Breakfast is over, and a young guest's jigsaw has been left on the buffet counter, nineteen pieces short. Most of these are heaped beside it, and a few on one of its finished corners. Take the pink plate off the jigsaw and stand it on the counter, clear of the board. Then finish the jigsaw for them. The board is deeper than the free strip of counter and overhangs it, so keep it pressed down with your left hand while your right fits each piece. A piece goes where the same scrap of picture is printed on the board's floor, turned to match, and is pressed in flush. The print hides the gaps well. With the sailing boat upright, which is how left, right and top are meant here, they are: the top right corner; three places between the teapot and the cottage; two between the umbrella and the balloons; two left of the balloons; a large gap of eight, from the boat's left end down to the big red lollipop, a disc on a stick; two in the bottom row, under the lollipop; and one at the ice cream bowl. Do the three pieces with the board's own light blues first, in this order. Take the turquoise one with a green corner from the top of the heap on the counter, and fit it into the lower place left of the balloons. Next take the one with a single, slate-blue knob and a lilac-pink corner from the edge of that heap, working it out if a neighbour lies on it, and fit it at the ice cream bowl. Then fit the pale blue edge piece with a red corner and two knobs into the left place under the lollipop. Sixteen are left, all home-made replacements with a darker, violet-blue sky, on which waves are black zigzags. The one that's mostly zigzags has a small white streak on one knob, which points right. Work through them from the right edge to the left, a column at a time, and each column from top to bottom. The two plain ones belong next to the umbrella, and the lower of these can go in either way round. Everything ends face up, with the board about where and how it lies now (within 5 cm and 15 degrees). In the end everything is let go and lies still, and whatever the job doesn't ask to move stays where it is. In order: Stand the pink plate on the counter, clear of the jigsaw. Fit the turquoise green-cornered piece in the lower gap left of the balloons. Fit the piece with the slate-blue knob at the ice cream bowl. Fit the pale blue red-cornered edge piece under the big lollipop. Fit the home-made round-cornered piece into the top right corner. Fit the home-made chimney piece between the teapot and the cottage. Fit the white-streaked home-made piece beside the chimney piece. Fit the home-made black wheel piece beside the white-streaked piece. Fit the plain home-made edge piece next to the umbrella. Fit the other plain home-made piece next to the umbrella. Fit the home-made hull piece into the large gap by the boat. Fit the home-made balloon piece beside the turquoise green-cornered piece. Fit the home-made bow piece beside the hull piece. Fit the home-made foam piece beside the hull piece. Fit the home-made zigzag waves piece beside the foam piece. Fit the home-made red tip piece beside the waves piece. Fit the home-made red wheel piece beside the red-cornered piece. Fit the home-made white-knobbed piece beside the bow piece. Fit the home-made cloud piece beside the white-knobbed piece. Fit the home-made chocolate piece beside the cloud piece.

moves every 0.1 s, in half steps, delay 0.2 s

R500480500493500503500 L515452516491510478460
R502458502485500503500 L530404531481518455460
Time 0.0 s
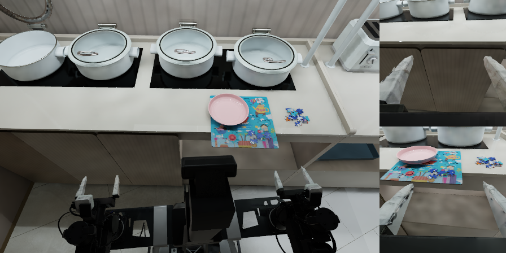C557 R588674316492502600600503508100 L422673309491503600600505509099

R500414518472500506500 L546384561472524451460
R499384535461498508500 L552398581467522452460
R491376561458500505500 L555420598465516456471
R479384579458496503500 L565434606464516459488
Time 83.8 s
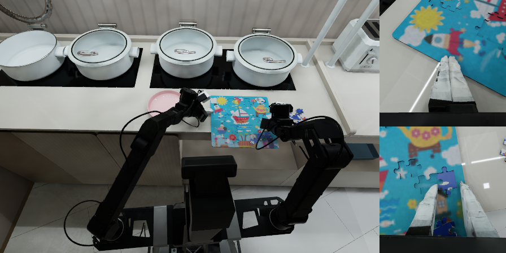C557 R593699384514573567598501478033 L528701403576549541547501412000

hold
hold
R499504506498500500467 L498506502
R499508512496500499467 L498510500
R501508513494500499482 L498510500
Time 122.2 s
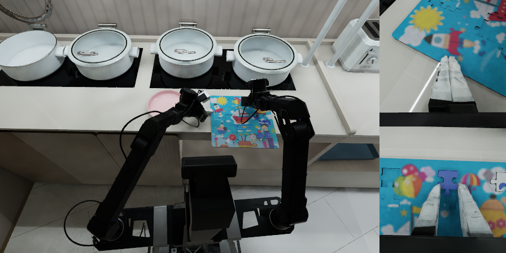C557 R574701419500574567600500499028 L528701403577549541547502412000

L498510502
L498510502
L498510502
L498510500
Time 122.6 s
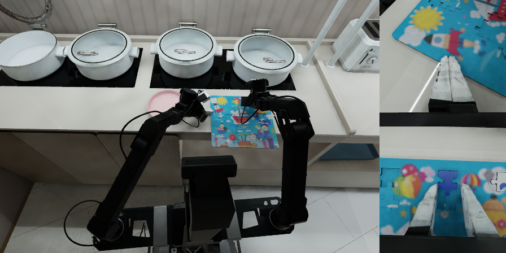C557 R574701419500574567600501499034 L528701403577549541547502412000

R500494500 L498508502
R500488500504500501500 L498506502
R500484500 L498502502
R500482502
R499486504
R499490504
R502490502
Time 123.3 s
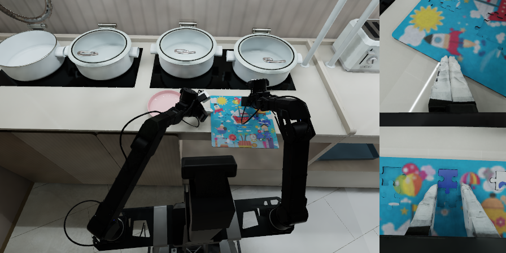C557 R574700418500574567600501499034 L528701403576550541547501412000

R502492502
R500492502
R499492504
R500494502
R502496502
hold
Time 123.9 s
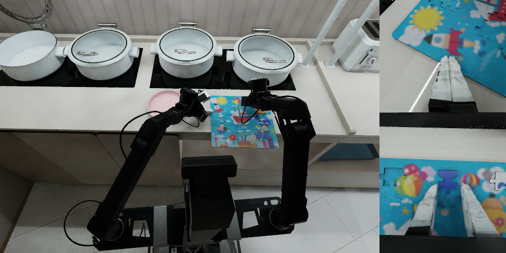C557 R574700419500574567600501499034 L528701403576550541547501412000

hold
hold
R500502502500500500466 L498506502
R500506502496500499466 L498512500
R499510504496500499481 L498512502
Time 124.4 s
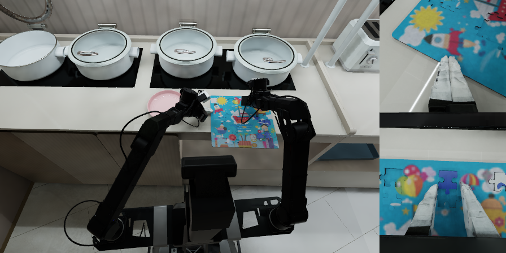C557 R574699419500574568600501499027 L528701403576550541547501412000

R500516508 L498510502
R499518504 L498510502
R500516502 L498506502
R500512502 L498502502
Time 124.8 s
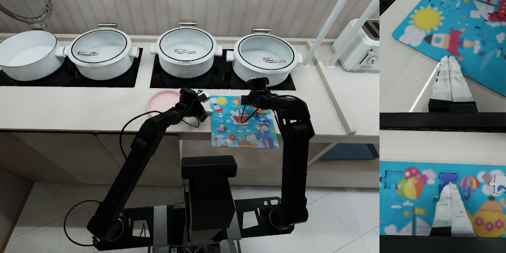C557 R574700420500574567600501499000 L528701403577549541547501412000

R500510502
R500510500
R500510500
R500508500
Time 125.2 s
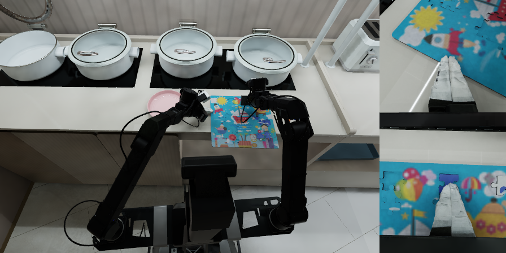C557 R574701420500574567600501499000 L528701403576550541547501412000

R500508500
R500506498
hold
hold
hold
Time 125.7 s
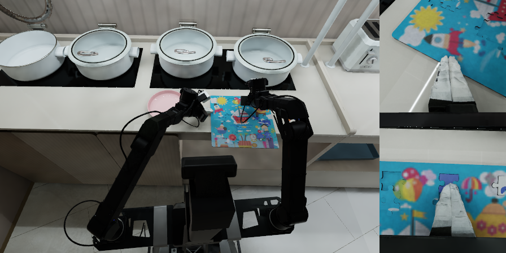C557 R574701420500574567600501499000 L528701403576550541547501412000

R500492500502500500500
R500484502
R500476500
R500472500500500500500
R504468493500510500533
R505470485502518500533
R512468455504536501523
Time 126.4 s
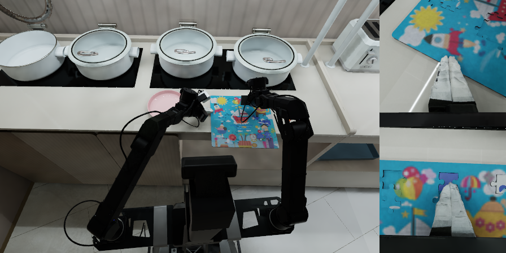C557 R574700420501575566600500498005 L528701403576550541547501412000

R515466430502552500505
R520470408500554500500
R523474401500554500500
R527480393500556500500
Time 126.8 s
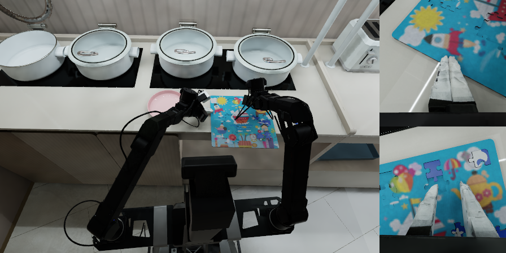C557 R578695410521574563595501468032 L528701403576550541547501412000

R527484393500554498500
R525490395498554498500
R524494397498554500500
R520500408498554500500
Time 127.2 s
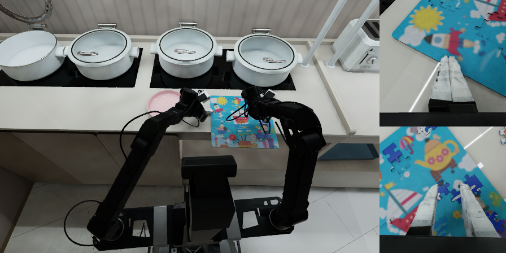C557 R585692390545574549573501431032 L528701403576550541547501412000

R518504416498554500500
R509506440498546500500
R503510458498540498500
R496514479498522498500
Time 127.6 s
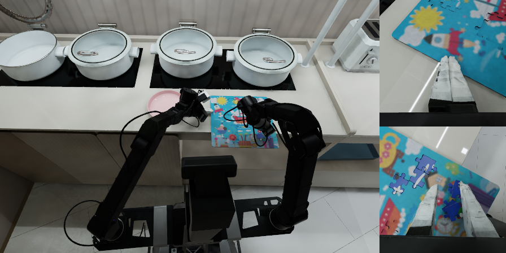C557 R589693372561575527539501408032 L528701403576550541547501412000

R491516492
R490514498
R493512496
R495506495
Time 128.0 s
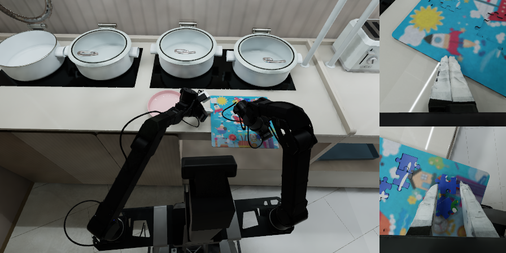C557 R589696368564575517526500403032 L528701403576550541547501412000

R498502498
hold
hold
R498506498
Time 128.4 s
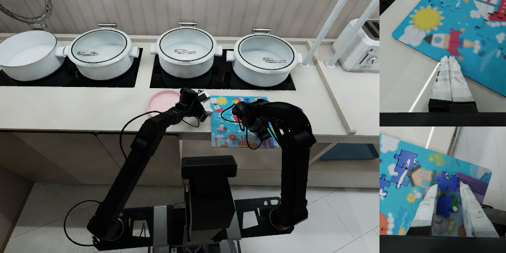C557 R588697368564575518526500403032 L528701403576550541547501412000

R497512495
R497516495
R499516496
R498512498
R498510498
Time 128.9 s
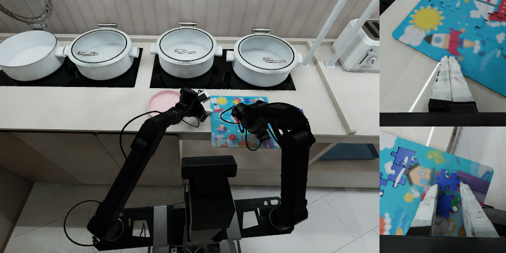C557 R588699367564575518526500403032 L528701403576550541547501412000

R498512500
R498508498
hold
hold
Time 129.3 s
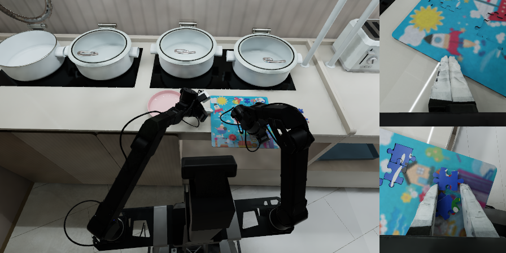C557 R588701367564574518526500403032 L528701403576550541547501412000

hold
hold
R500500500502498500487
R500500500500498500487
R500500500500500502492
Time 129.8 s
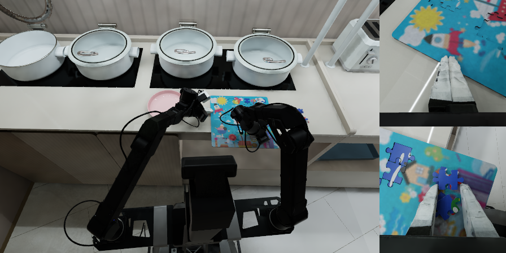C557 R588701367565574518526500403030 L528701403576550541547501412000

R500500500500500502495
R500500500500500502495
R500500500500500500495
R500490502504500501505
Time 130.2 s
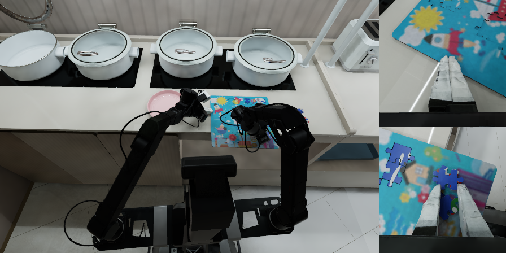C557 R588701367564574518526501404024 L528701403576550541547501412000

R500482502505500503500
R500472502502500500500
R502464500498500498500
R502476502
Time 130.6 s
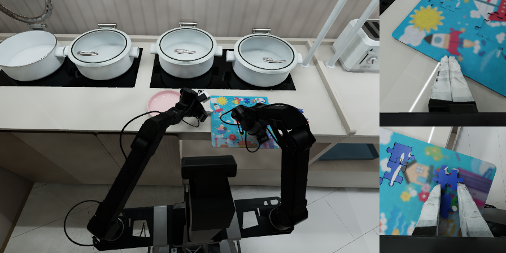C557 R588700366564575518526502403024 L528701403576550541547501412000

R502488502
R502494502
R502494502
R502494502
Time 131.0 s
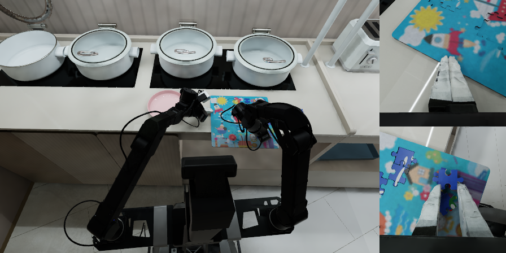C557 R588697366564575518526500403024 L528701403576550541547501412000

R502496500
hold
R492494527500474500500
R480490553500448500500
R474488572504442501500
R471490580504442501500
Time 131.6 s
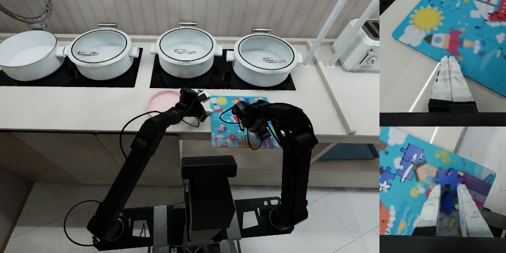C557 R586696371561575526539499408024 L528701403576550541547501412000

R469494589502444500500
R468496593502444500500
R467498595503444503500
R471504596502444502500
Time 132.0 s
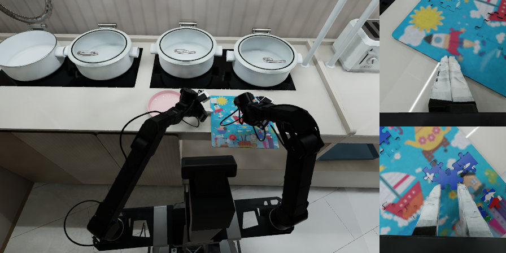C557 R579693387544575550576499435024 L528701403576550541547501412000

R479508588502442500500
R483514580502444500500
R494516556500452500500
R501520541500458502500
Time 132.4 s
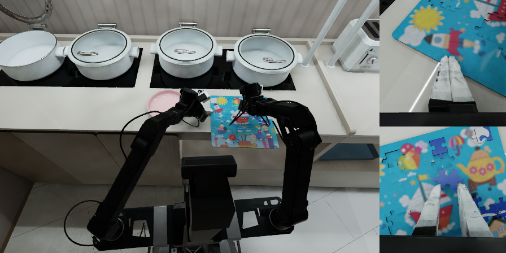C557 R572694405517574564597500474024 L528701403576550541547501412000

R512520521500478502500
R517522508
R510522500
R509524498
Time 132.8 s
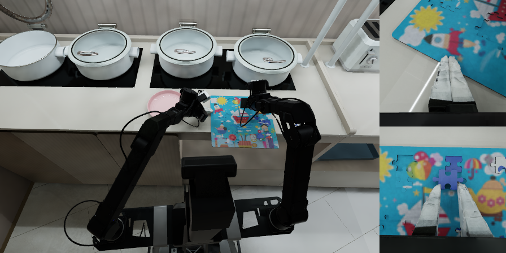C557 R571696412501574567600501497024 L528701403576550541547501412000

R507518497
R505512497
R502508498
R502508498
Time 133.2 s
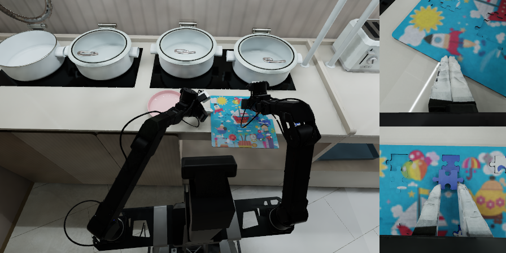C557 R572698412501574567600501497024 L528701403576550541547501412000

R502508498
R502508498
R502508498
R502504500
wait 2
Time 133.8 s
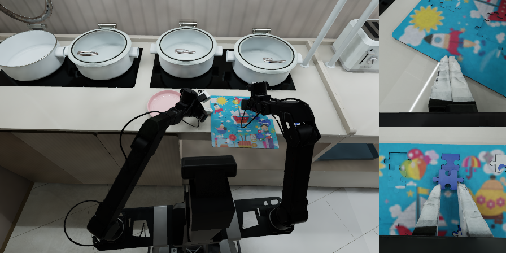C557 R573699412501574567600501497024 L528701403576550541547501412000

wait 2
R502508500 L498506502
R506514501 L498510502
R506512501 L498510502
R504510499 L498510502
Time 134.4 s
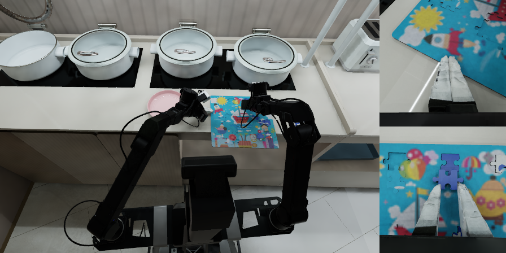C557 R573699412501574567600501498024 L528701403576550541547501412000

R500506498 L498510502
R500504498500500500514 L498510502
R500504500500500500509 L498510502
L498510502
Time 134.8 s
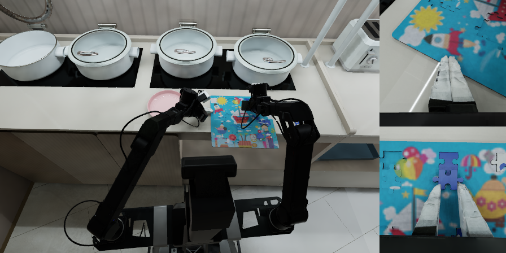C557 R574701412501574567600501497027 L528701403576550541547501412000

L498510502
L498510502
L498510502
R500494500 L498508502
R500488500502500500500 L498506500
R500482500504500499500 L498502500
R500482500
R500484502
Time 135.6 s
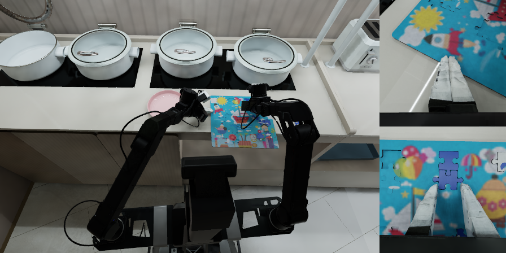C557 R574701412501574567600501498034 L528701403576549541547501412000

R500490502
R498494500
R498492500
R500492500
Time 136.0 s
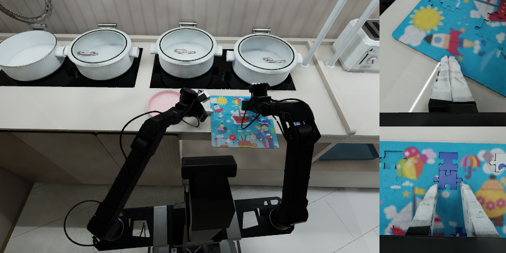C557 R574700412501574567600501498034 L528701403576549541547501412000

R500494500
hold
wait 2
R494502507500500500467 L498506500
R491506512498500502467 L498508502
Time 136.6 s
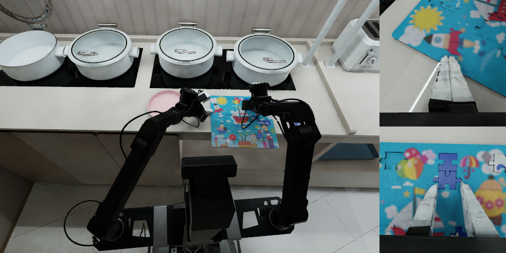C557 R574699412501573568600501498034 L528701403576549541547501412000

R490506516498500502481 L498510502
R492510510 L498510502
R497512503 L498510502
R502514500 L498510502
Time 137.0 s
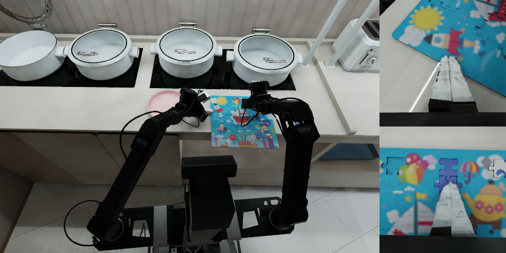C557 R573699414501574568600500498000 L528701403576549541547501412000

R504516499 L498510500
R503518497 L498506502
R502518498 L498500502
R502514498
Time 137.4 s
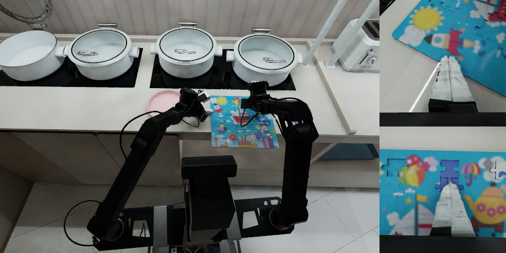C557 R573699415501573568600501498000 L528701403577549541547501412000

R502512498
R502510498
R502510500
R502510498
